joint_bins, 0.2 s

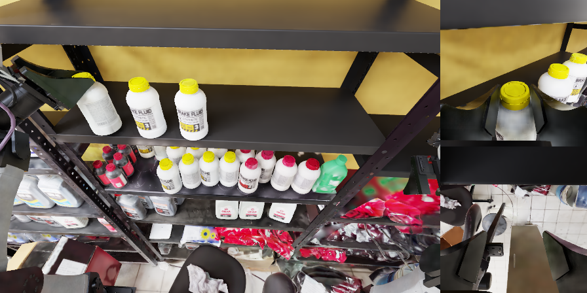R joints -36 98 124 -93 -16 -33, 275 -563 195, 46 1 -89, 1 -100 -1, 87. L joints 16 81 99 15 53 -30, 370 354 470, 71 -63 33, -67 -74 3, 46. Camera -49 9 703, 68 3 -74, 5 -100 0

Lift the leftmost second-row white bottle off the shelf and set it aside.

128 128 128 128 128 128 255 127 128 128 127 128 129 3
